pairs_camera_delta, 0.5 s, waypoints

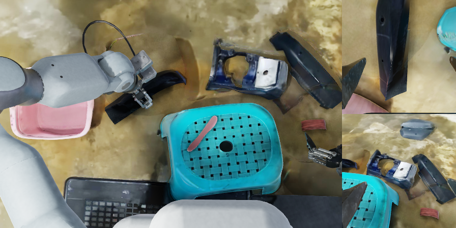R 387 34 1072, -20 -65 73, 96 -26 3, 101. L -97 -70 1342, 15 12 98, 61 77 -18, 101. Camera 1444, 0 -21 -98

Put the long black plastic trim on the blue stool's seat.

L: position x=-9 y=-7 z=+91 rotation rx=-1.6 ry=-3.5 rz=+2.6 grip=+1
